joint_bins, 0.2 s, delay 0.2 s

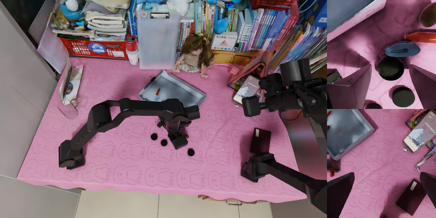R joints -47 56 78 -82 0 0, 183 -322 282, 47 16 -87, 31 -95 -1, 86. L joints -3 133 104 -61 0 -9, 152 -33 14, 1 -1 -100, -87 -49 0, 48. Camera -183 -1 830, 50 1 -87, 6 -100 2

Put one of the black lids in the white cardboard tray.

128 128 128 128 128 128 255 128 128 128 128 128 128 69
